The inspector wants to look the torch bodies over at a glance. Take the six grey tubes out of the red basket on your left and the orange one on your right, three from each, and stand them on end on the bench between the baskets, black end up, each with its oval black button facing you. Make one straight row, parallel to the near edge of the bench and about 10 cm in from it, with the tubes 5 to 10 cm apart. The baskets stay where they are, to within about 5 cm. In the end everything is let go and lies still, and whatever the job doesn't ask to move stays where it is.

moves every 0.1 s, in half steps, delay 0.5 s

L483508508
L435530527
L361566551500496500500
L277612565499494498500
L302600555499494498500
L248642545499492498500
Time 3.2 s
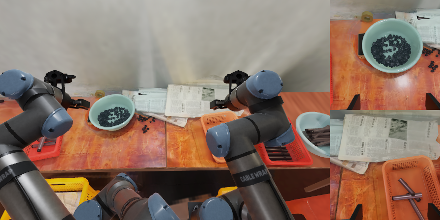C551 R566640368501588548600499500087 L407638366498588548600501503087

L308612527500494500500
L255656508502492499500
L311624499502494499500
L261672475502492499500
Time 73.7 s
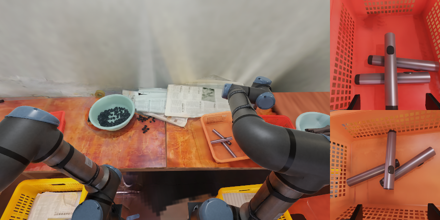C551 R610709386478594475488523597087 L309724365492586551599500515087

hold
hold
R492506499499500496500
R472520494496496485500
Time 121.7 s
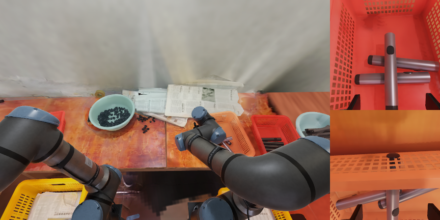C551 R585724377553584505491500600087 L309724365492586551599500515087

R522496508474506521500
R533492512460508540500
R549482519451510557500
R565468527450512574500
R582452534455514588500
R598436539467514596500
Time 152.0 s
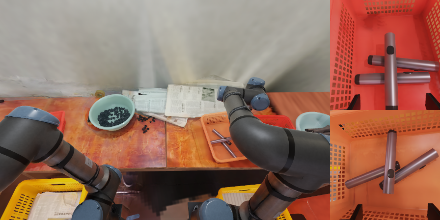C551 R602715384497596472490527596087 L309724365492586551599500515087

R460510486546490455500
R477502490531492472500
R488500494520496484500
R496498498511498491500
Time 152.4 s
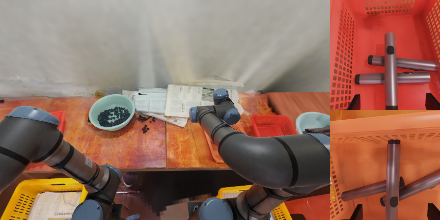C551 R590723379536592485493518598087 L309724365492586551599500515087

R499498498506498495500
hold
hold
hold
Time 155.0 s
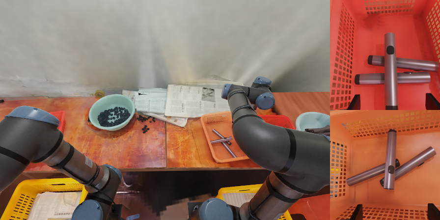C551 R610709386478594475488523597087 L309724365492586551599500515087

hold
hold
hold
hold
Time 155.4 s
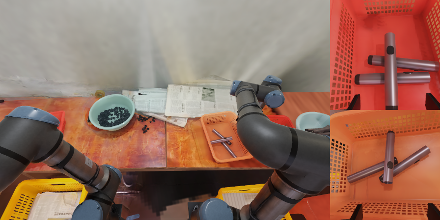C551 R612707387474594476488521597087 L309724365492586551599500515087

hold
R492506499499500496500
R472520494497496484500
R447538486495494468500
R421556476493490447500
R402570468496488428500
R393576460505486414500
R395574459518486405500
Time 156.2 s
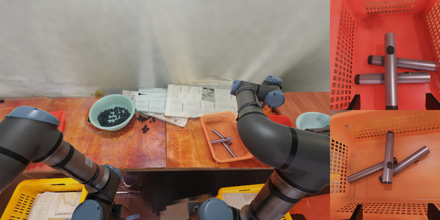C551 R612708387474593476488522597087 L309724365492586551599500515087

R403564460533486404500
R414550464546486411500
R428534471554486420500
R444520478554486436500
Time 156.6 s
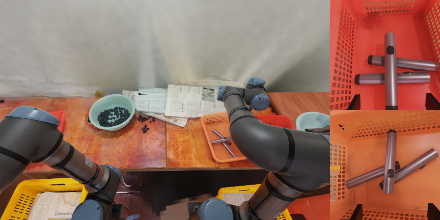C551 R602715384497596472490527596087 L309724365492586551599500515087

R462510485546490455500
R478502492531492472500
R489500496520496484500
R496498498511498491500
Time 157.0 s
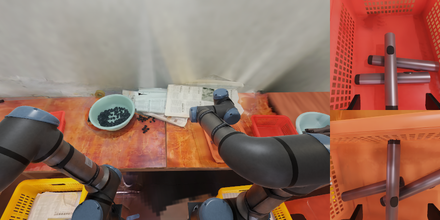C551 R591722380531593483493520598087 L309724365492586551599500515087

R499498498505498496500
hold
hold
hold
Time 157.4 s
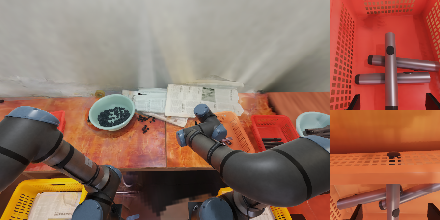C551 R585724378551586502491503600087 L309724365492586551599500515087

hold
hold
hold
R501500502497502503500
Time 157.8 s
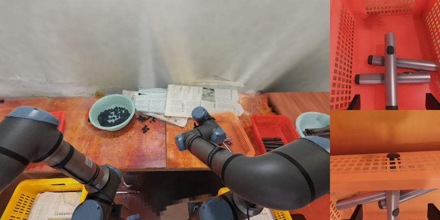C551 R585724377553584505490500600087 L309724365492586551599500515087

R508500504488504510500
R519498508475506523500
R534492514460510540500
R549482519453512556500
R567468526451512573500
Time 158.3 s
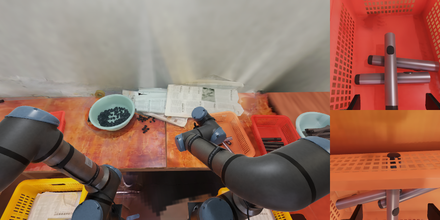C551 R585724377554584505490500599087 L309724365492586551599500515087

R583452533457514586500
R598436539466514595500
R611424542481514598500
R614418539495514592500
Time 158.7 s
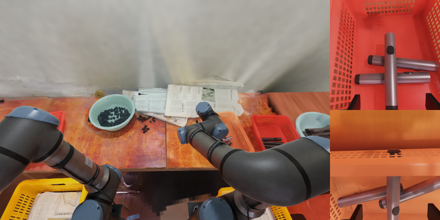C551 R588723378544589493492511599087 L309724365492586551599500515087

R607422534505512579500
R587436525507510559500
R559456516507508538500
R536474509505504522500
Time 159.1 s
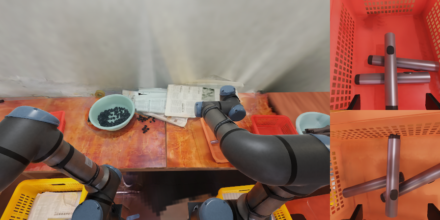C551 R598718382509596474491527596087 L309724365492586551599500515087

R518488506503504510500
R508496504502502506500
hold
hold
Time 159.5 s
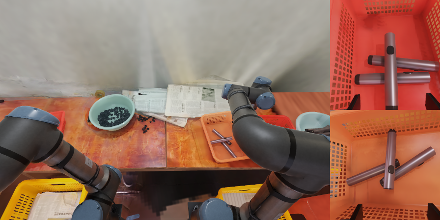C551 R609710386481595475488524596087 L309724365492586551599500515087

hold
hold
hold
hold
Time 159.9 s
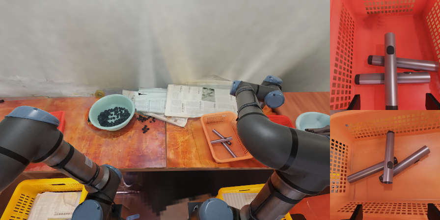C551 R612707387474594477488521597087 L309724365492586551599500515087

hold
R492506499499498496500
R472518494495496484500
R446538484492492468500
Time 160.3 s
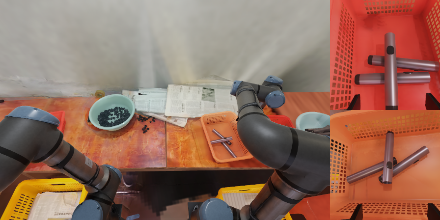C551 R612707387473593477488521597087 L309724365492586551599500515087

R421556476491490448500
R403570466496488428500
R393576460505486414500
R395572459518486405500
R403562460533486404500
R415548466545486409500
R429534473554486420500
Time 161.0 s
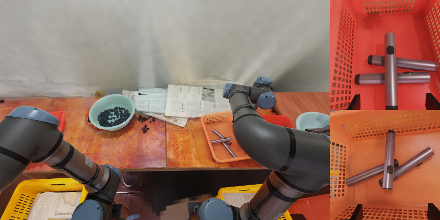C551 R607712386484595474489525596087 L309724365492586551599500515087

R444520478554488436500
R460510486545490454500
R477504490531494472500
R488500494520496484500
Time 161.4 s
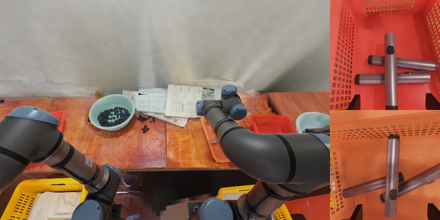C551 R592722380527594480493523597087 L309724365492586551599500515087

R495498497511498491500
R499498498506498495500
hold
hold
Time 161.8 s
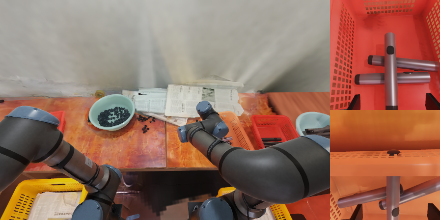C551 R585724378551586501491504600087 L309724365492586551599500515087

hold
hold
hold
hold
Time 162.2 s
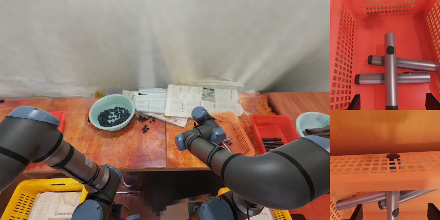C551 R585724377554584505491500600087 L309724365492586551599500515087

R503500500495502504500
R510500502486504511500
R519496508473506524500
R533492512460510540500
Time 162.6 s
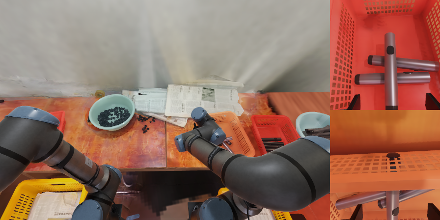C551 R585724377554584506490499600087 L309724365492586551599500515087

R549482519451512557500
R565468527450512574500
R583452533455512588500
R598436539467514596500
R611424542481514598500
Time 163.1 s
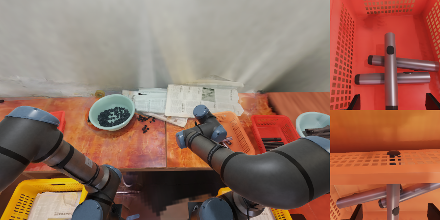C551 R586724378549587499492506599087 L309724365492586551599500515087

R614418539495514592500
R607422534505514579500
R588436526508510558500
R559456516507508538500
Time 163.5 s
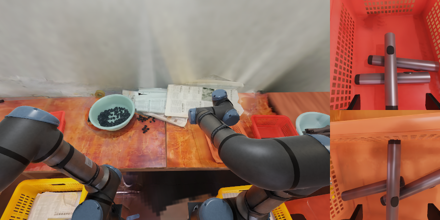C551 R595720381520595477492525596087 L309724365492586551599500515087

R536474509505504522500
R518488506503502510500
R507496502
hold
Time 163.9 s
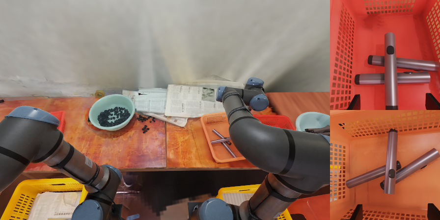C551 R608710385483595474488524596087 L309724365492586551599500515087

hold
hold
hold
hold
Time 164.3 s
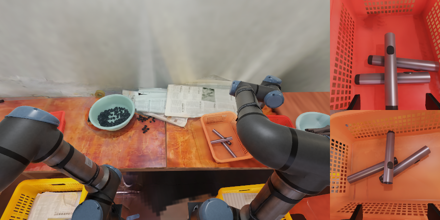C551 R612707387474594476488521597087 L309724365492586551599500515087

R492506499497500497500
R472520494496498485500
R446540487492494468500
R421556476491490448500
R402570468496488428500
R395574462505486414500
R395572459518486405500
R403562460533486404500
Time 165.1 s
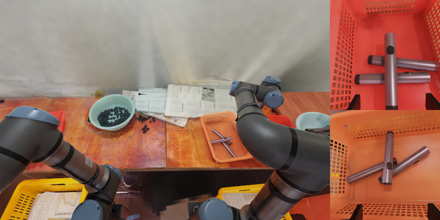C551 R611708387475594476488522597087 L309724365492586551599500515087

R415548466547486408500
R429532473554486420500
R444520478554486436500
R460508486546490455500
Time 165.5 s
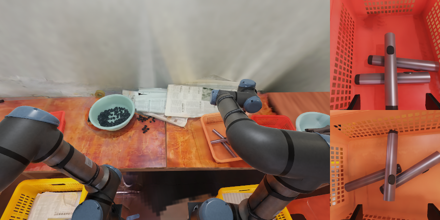C551 R598718383507596473491527596087 L309724365492586551599500515087

R477502490531492472500
R489500496520496484500
R496498498511498491500
R500498500505498496500
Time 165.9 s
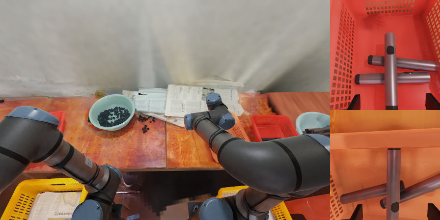C551 R588724378543590492493513599087 L309724365492586551599500515087

hold
hold
hold
hold
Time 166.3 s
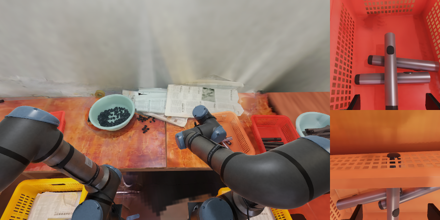C551 R585724377553585504491502600087 L309724365492586551599500515087

hold
hold
R501500502497502503500
R508500504488504510500
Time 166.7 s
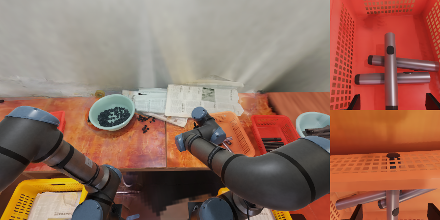C551 R585724377554584505490500600087 L309724365492586551599500515087

R519498508474508521500
R533492512459510538500
R549482517451512557500
R566468524450512574500
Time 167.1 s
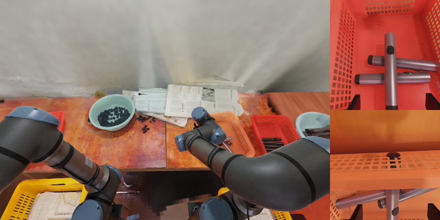C551 R585724377554584505490500599087 L309724365492586551599500515087

R582452531455514588500
R598436539467514596500
R610424540481514598500
R614418539495514592500
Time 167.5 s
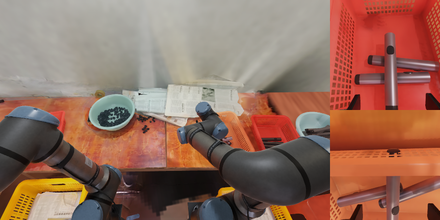C551 R588723378545589493493512599087 L309724365492586551599500515087

R607422534505514579500
R587438528509512559500
R559458516509508539500
R534476511505504522500
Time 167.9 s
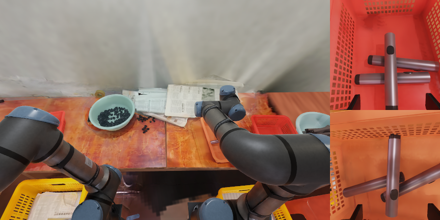C551 R598718382509596474491527596087 L309724365492586551599500515087

R518488506503502510500
R507496502
R501498502
hold
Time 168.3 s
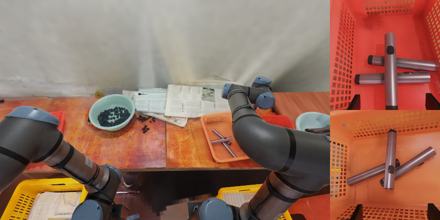C551 R609710386481595474488524596087 L309724365492586551599500515087

hold
hold
R492506499497500497500
R472520494496496485500
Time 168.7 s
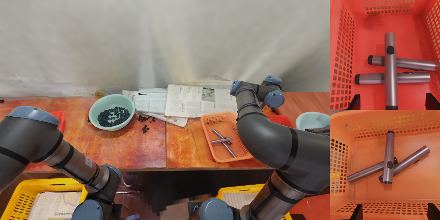C551 R612707387474594476488521597087 L309724365492586551599500515087

R447540486492494468500
R421558476491490448500
R402572468496488428500
R395576462505486414500
R395574459518486405500
R403564460534486403500
R414550464547486408500
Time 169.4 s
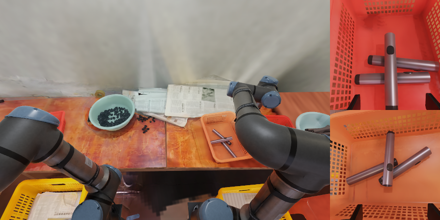C551 R608710386481595474488524596087 L309724365492586551599500515087

R428534471554486420500
R444520478554486436500
R460508486545490454500
R477502493533492471500
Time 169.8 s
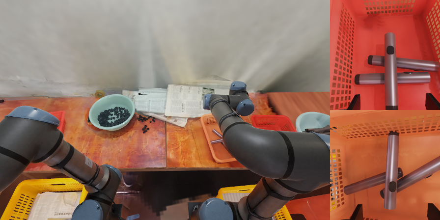C551 R596719382512596474492527596087 L309724365492586551599500515087

R489500496520496484500
R496498498511498491500
R499498498506498495500
hold
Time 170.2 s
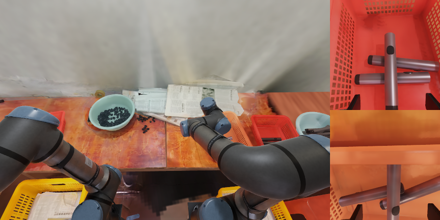C551 R586724378548588497492508599087 L309724365492586551599500515087

hold
hold
hold
hold
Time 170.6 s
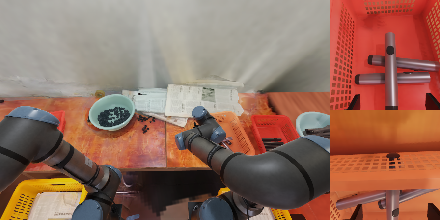C551 R585724377554584504491501600087 L309724365492586551599500515087

hold
hold
R503500500495502504500
R510500502486504511500
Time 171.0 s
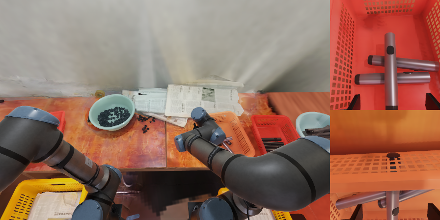C551 R585724377555584506490500600087 L309724365492586551599500515087

R519498508473506524500
R533492512460510540500
R549482519451512557500
R567468526450512574500
R583452533455514588500
R598436539467514596500
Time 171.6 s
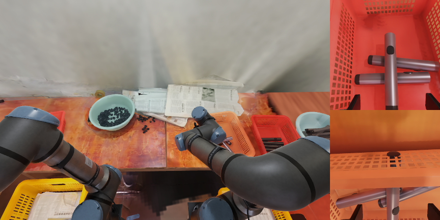C551 R586724378552585502491503600087 L309724365492586551599500515087

R611424542481514598500
R615418541495514592500
R609422536505514579500
R588436526509510559500
